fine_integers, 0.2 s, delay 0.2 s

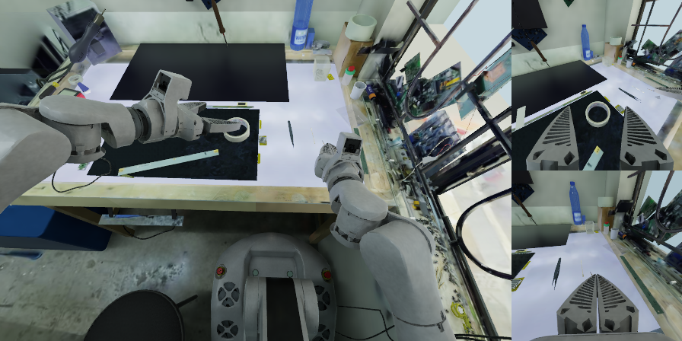R 617 -135 33, 83 -13 -55, -16 -99 1, 0. L 648 194 126, 67 -46 -59, -57 -82 0, 119. Camera 233 75 551, 49 2 -87, 4 -100 -1
61708,-13550,3266,26857,-2049,14564,0,64792,19373,12618,24602,-7669,12566,11866

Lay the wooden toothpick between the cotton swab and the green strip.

64958,-15399,3569,26063,-3990,14298,0,64787,19363,12617,24604,-7663,12561,11970
